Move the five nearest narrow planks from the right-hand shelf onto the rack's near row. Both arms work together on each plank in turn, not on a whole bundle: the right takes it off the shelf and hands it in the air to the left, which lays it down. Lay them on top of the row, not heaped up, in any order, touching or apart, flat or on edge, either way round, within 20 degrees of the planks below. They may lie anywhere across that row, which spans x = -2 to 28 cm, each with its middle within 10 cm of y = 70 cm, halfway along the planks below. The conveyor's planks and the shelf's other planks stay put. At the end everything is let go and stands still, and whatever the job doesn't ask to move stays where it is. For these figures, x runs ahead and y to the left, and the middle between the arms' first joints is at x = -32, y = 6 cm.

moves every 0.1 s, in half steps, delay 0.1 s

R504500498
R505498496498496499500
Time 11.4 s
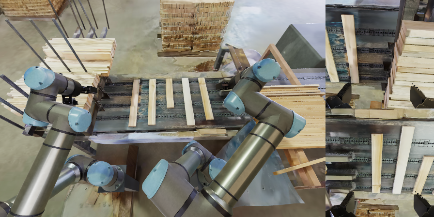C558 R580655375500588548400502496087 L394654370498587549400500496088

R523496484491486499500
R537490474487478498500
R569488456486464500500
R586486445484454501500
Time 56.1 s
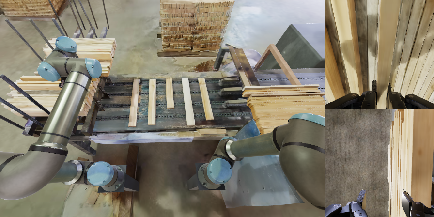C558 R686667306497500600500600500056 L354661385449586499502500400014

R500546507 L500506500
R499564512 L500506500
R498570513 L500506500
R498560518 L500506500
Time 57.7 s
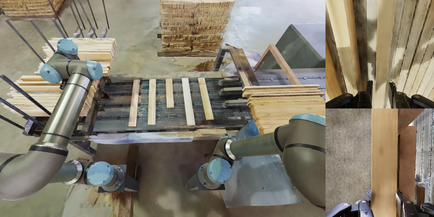C558 R686683313498500600500600500037 L354664385448586499502500400026

hold
R499494497 L500492500
R500488493 L500486500
R500458493 L501454498
R501434496 L503428499
R500400500 L514408500
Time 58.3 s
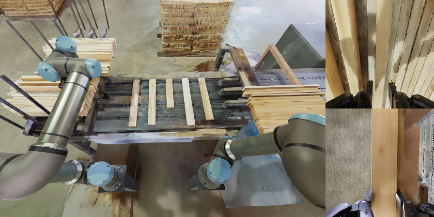C558 R685679313498500600499600500037 L354659385448586499502500400026

R501384503 L526410501
R496388519501496498490 L549438500
R493404534501492498490 L564462498
R483442564500484500490 L588490495
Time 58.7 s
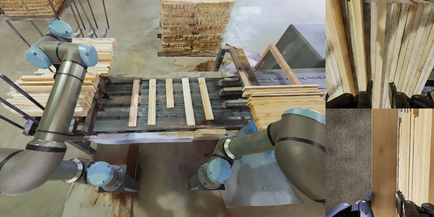C558 R685659314496500600500600500037 L360645385448586499502500400026

R478464582498482499490 L601492491
R462490608498476499490 L616500487
R454494619500474500490 L621498483
R439500628500470500490 L626500480500506500500
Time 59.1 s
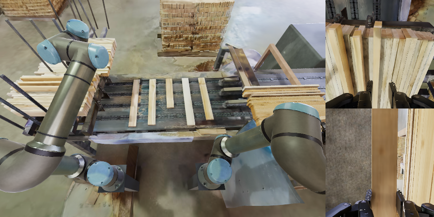C558 R681653327486500599500600500037 L375644384448586499502500400026

R433500629500470500490 L627498478500512500500
R424502625500470500490 L625500477500524500500
R419500621500470500490 L626500475498530499500
R410500613500472500490 L626500475498540499500
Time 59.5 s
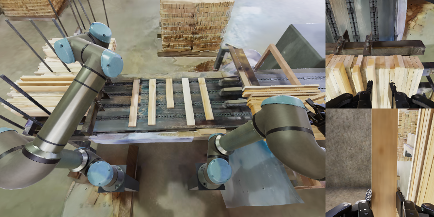C558 R667653354465500594500600500037 L401643380448586504492500400026

R404500611500470500490 L627500478498544499500
R397502604500470500490 L626502480500548500518
R394502602500470500490 L625500484501550498518
R389502594500472500490 L626500487501550498518
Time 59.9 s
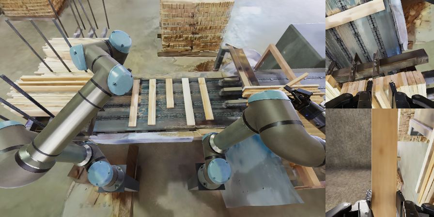C558 R650653374448500586500600500037 L425643376452586518465500406033

R383500592500470500490 L626500490498550499506
R377500583500470500490 L627500495498550499500
R375500579500470500490 L628500498498550499500
R371500574500470500490 L628500501500550500500
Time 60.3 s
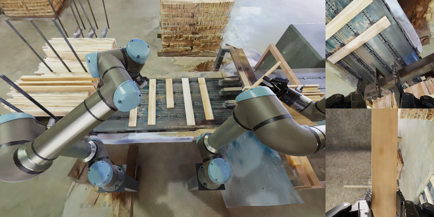C558 R631653388435500576500600500037 L445643374460586530440500420045

R366500571501470498490 L627502502499550502500
R364500564501470498490 L629502504499552502500
R363502558500470500490 L628500505500552500500
R358500551500470500490 L629500504500550500500
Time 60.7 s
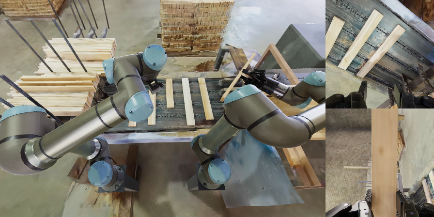C558 R603653403420500560500600500037 L471644375473587542416500446045

R356500544500470500490 L626500504500550500500
R351500536500470500490 L621500503500548500500
R349502532500470500490 L617500503500548500500
R346502523500470500490 L600500503500542500500
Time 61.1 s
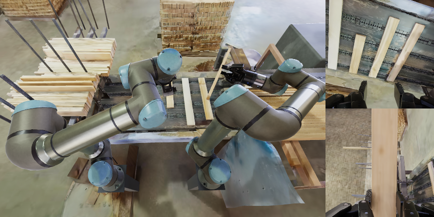C558 R580653410411500546500600500037 L491644375486587548404500472045

R346502516500470500490 L587500501499540502500
R344500504500470500490 L559500502500528500500
R344500497500470500490 L546500500500522500500
R345500486500472500490 L523502501500510500500
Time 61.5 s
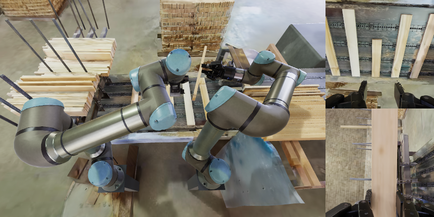C558 R548653412403500526500600500037 L508643376499587550400500497045

R347502479500472500490 L513502499499506502500
R366502473500474500490 L503502499
R381500472500476500490
R417502477500484500490
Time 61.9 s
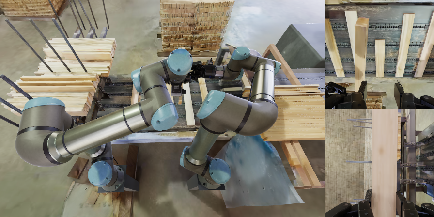C558 R521653408400500509500600500037 L510643376500587550400500501045

R438502481500488500490
R468502490
R483500493
hold
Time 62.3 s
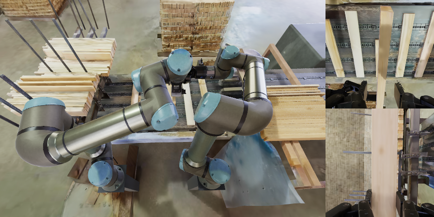C558 R510653405400500502500600500037 L510643376500587550400500501045

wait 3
L499504502
L499508504
L497524515
L494536523
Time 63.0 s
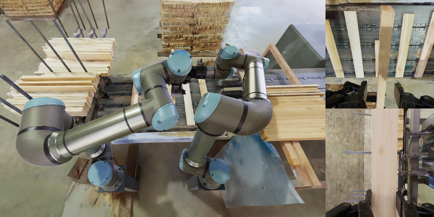C558 R510653405400500502500600500037 L510645376500587550400500501045

L494548530
L498548528
L500534522500500500460
L499520512500500500460
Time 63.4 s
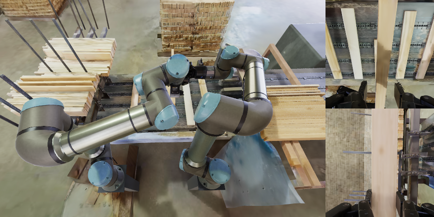C558 R510653405400500502500600500037 L509653381500587550400500501044

L499506504501500498460
L502502501501500498472
L500498500500500500486
L500498500500500500486
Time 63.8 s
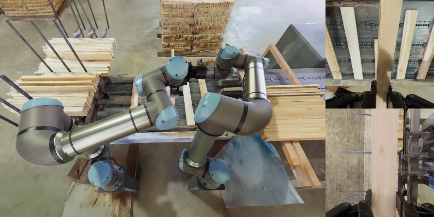C558 R510653405400500502500600500037 L509655382500587550400500501015

L500498500500500500486
hold
hold
hold
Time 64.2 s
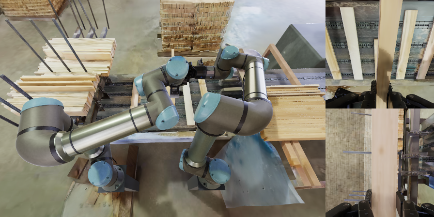C558 R510653405400500502500600500037 L509655382500587550400500501015

R500500500500500500519
R502500501500500500519
R504500501500500500519
R507500500500500500512
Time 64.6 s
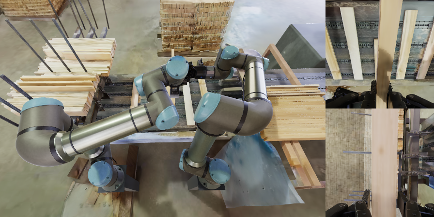C558 R510653405400500502500600500050 L509654382500587550400500501015

R515500503
R524500504500504500500
R559500509500512500500 L494500498500498500490
R589500508500518500500 L485500497500496500490
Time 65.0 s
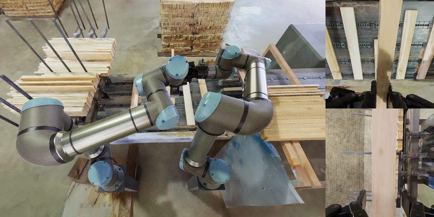C558 R512653405400500502500600500056 L509654382500587550400500501015

R630500505500524500500 L462500491500482500490
R650500501500526500500 L445500489500470500490
R667500494500530500500 L416496484500454500490
R667500486500532500500 L397494480500446500490
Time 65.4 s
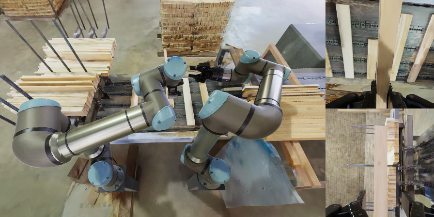C558 R533653406401500516500600500056 L504654380496587550400500492015

R665500475500532500500 L372488478500440500490
R662500469500532500500 L359486479501440498490
R655500461500532500500 L349482483503442499490
R652500456500532500500 L347484487502442501490
